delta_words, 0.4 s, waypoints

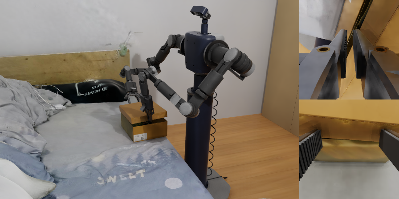R -111 780 2017, 21 65 -73, -92 -11 -37, 66. L 2 760 1724, 14 93 34, -66 -17 74, 7. Camera 926, 0 34 94, 100 0 0

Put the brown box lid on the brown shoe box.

R right 1 down 9 near 1 tipleft 1 open 1 L right 1 down 11 away 2 tipaway 1 ccw 1 tipleft 1 open 3
